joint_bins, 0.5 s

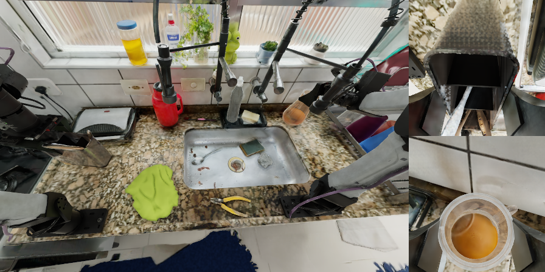R joints -32 97 56 14 -47 -20, 434 -537 161, 91 29 -30, 31 -95 0, 77. L joints 17 81 70 -79 -2 -64, 213 436 157, 0 3 -100, 99 -15 -1, 64. Camera -83 0 561, 60 -7 -79, -7 -100 3

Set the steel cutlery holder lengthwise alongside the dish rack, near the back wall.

128 129 128 129 126 128 103 128 128 128 128 128 128 66
